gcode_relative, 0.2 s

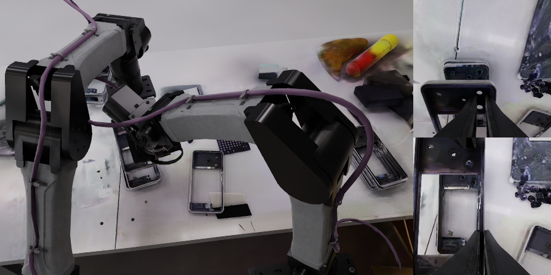R 318 50 89, 48 10 -87, 22 -98 0, 4. L 420 87 93, 2 2 -100, 21 -98 -2, 9. Camera -123 -8 706, 59 -9 -81, -14 -99 0

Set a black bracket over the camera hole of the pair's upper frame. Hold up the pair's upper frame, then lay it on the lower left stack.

T1 G91 G1 X0.0 Y0.0 Z0.0 A0.0 B0.0 C0.0 S0.0
T2 G91 G1 X0.5 Y-0.2 Z-1.4 A0.0 B0.0 C0.0 S3.8
